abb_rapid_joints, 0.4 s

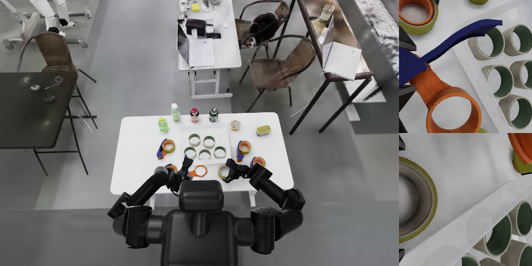R joints -30 -46 64 -82 -27 11 31, 422 -136 22, 23 66 -71, 94 -33 0, 106. L joints -13 33 -34 -122 93 68 70, 349 101 137, 44 -13 -89, -39 -92 -6, 44. Camera -100 -17 1474, 49 3 -87, 3 -100 -2
T_ROB_R: MoveAbsJ [-30.1,-45.9,64.5,-82.0,-27.0,11.4,30.5], vmax, fine, tool0;
T_ROB_R: g_MoveTo 106.5;
T_ROB_L: MoveAbsJ [-13.2,33.4,-33.8,-121.6,93.0,68.4,69.9], vmax, fine, tool0;
T_ROB_L: g_MoveTo 43.6;

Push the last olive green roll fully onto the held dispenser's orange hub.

T_ROB_R: MoveAbsJ [-30.1,-45.6,64.6,-81.5,-26.9,11.1,30.6], vmax, fine, tool0;
T_ROB_R: g_MoveTo 49.1;
T_ROB_L: g_MoveTo 0.0;
